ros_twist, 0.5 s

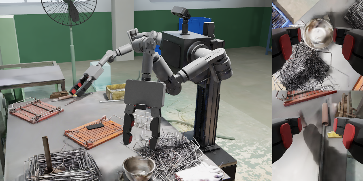R 653 -534 40, 74 31 -59, 27 -95 -16, 106. L 531 589 178, 19 25 -95, 74 -67 -3, 106. Camera 949 1676 859, -32 -88 -34, -94 34 0

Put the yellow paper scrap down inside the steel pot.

right_twist: {linear: {x: -0.001, y: -0.004, z: -0.012}, angular: {x: -0.02, y: 0.00, z: 0.00}}
right_gripper: {position: 0.106}
left_twist: {linear: {x: 0.001, y: 0.001, z: 0.000}, angular: {x: 0.00, y: 0.01, z: 0.01}}
left_gripper: {position: 0.106}
